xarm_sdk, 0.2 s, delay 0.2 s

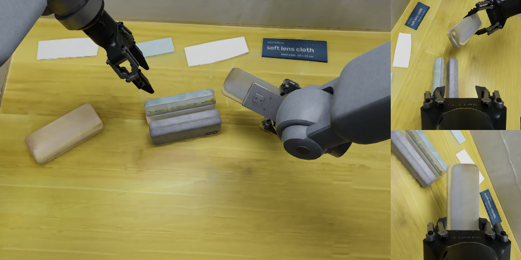R 483 -240 142, 53 -13 -84, 62 -62 48, 60. L 557 -8 222, -28 -42 -86, -96 4 29, 64. Camera 96 21 1005, 39 -10 -91, -25 -97 0
right.set_servo_cartesian([483.1, -239.8, 142.1, 150.0, -14.3, 53.1])
right.set_gripper_position(504)
left.set_servo_cartesian([556.5, -7.5, 222.3, 161.5, -24.5, -84.4])
left.set_gripper_position(536)

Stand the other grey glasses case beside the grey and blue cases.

right.set_servo_cartesian([499.4, -192.0, 147.1, 142.6, -14.3, 60.3])
right.set_gripper_position(165)
left.set_servo_cartesian([556.5, -7.3, 222.1, 161.5, -24.6, -84.4])
left.set_gripper_position(548)
